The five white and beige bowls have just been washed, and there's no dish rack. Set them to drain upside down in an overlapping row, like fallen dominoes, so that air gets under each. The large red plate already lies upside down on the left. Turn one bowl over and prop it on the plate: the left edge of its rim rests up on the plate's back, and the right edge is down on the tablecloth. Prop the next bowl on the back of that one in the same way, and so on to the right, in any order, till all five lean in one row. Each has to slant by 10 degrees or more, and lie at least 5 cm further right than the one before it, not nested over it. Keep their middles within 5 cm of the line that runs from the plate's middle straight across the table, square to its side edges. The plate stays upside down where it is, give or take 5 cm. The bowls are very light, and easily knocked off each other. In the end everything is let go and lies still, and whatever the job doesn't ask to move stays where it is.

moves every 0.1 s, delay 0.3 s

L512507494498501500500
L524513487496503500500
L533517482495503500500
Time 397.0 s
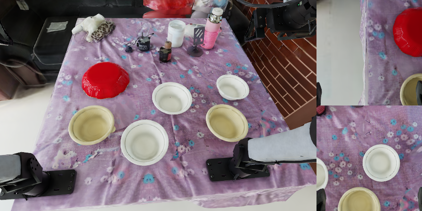C556 R577566353494587548599501510098 L401567337495588548600500509098

L525509484
L525509485497501501500
L528512486496503502500
L534516485494505503500
L521510489497502503500
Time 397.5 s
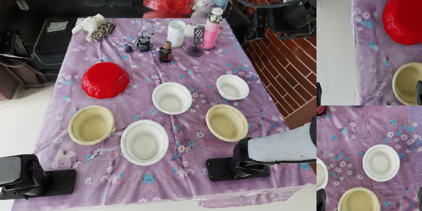C556 R577566353494587548599501510098 L412573332498591543600501502098

L519509488498502504500
L523511485497504506500
L530514483497507506500
L528516481497507508500
L526516480498507509500
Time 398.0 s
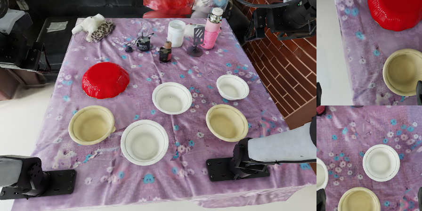C556 R577566353494587548599501510098 L425579327499594535599505490098

L523515480499507510500
L520516479499508511500
L519518478500508513500
L514515482501506511500
L512516482503507513500
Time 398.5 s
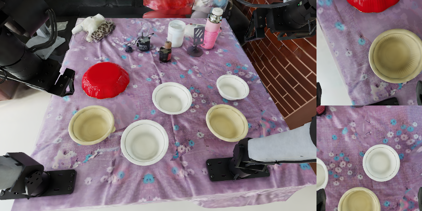C556 R577566353494587548599501510098 L439587318494595529595515471098

L512518480504509515500
L508514485503507512500
L506514487506507512500
L506515484508510514500
L507519480509513516500
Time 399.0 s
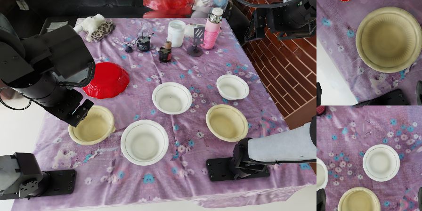C556 R577566353494587548599501510098 L447595308484594531584529454098

L506518483511513516500
L504516486513513514500
L503514488515514513500
L503512490516515511500
L503511491517516510500
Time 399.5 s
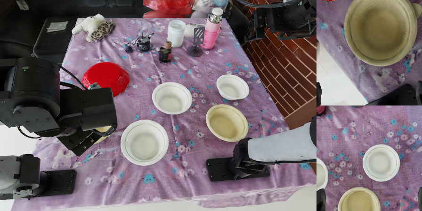C556 R577566353494587548599501510098 L450605298473586544561551439098

L503510494517516508500
L503510495517516508500
L503509498517516507500
L504509500517516507500
L503508506515514509500
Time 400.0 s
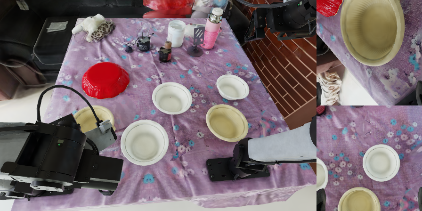C556 R577566353494587548599501510098 L450610293473573563537568437098

L503507509512512510500
L503505509510510509500
L504502507507508506500
L504501505505506504500
L507498503503505501500
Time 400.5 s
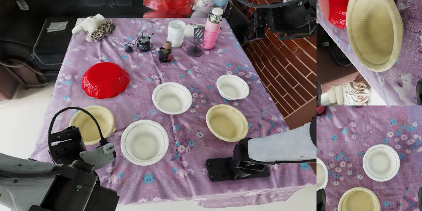C556 R577566353494587548599501510098 L449615294474557578514582444098

L509497501502504499500
L512496500501504497500
L514495499501504496500
L514495498501503496500
L513495498501503496500
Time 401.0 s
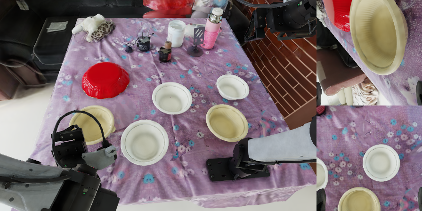C556 R577566353494587548599501510098 L450615294475555579511583446098

L512496499501503497500
L511496499501503497500
L510496499501503497500
L510496499501503497500
L510496499501503497500
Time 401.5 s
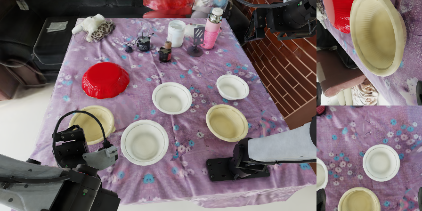C556 R577566353494587548599501510098 L451615294476556580511583445098

L510496499501503497500
L510496499501503497500
L510496499501503497500
L508497500501502497500
L506498500
L503499500
L502500500
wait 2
